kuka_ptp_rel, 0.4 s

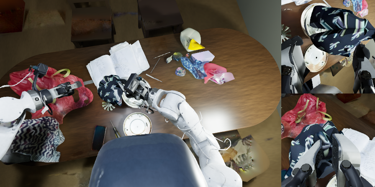R joints -58 -70 62 -125 -47 -6 54, 429 45 393, 55 82 -17, 83 -56 0, 12. L joints 19 -3 -36 -114 -48 18 -47, 433 241 404, 48 -65 -59, -10 -71 70, 64. Camera 185 -14 1030, 28 -3 -96, -12 -99 0

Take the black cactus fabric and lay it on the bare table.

R: PTP_REL {A1 0.07, A2 0.04, A3 0.09, A4 0.03, A5 0.05, A6 0.02, A7 0.08}
R: GRIP(0.0)
L: PTP_REL {A1 0.04, A2 0.16, A3 0.04, A4 -0.11, A5 -0.38, A6 -0.10, A7 0.40}
L: GRIP(72.3)
